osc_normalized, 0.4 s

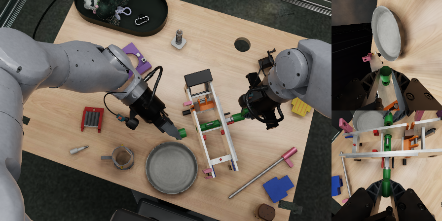R 395 -90 85, -18 23 -96, 81 58 -1, 10. L 294 55 59, -29 -82 -49, 46 33 -83, 24. Camera 93 23 937, 27 9 -96, 33 -95 0

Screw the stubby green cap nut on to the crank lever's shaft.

[-0.005, 0.035, 0.000, -0.086, 0.123, 0.003, 1.00, 0.000, 0.000, 0.000, 0.000, 0.000, 0.000, 1.00]
